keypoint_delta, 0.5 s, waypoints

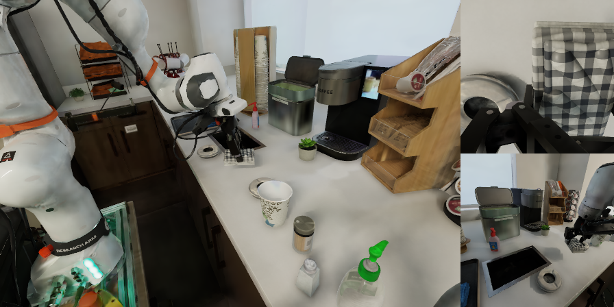R 1 399 687, 25 97 -2, 8 0 100, 68. Camera 484, -4 49 87, 100 9 0

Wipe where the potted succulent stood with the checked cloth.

R499543494499500536496501456
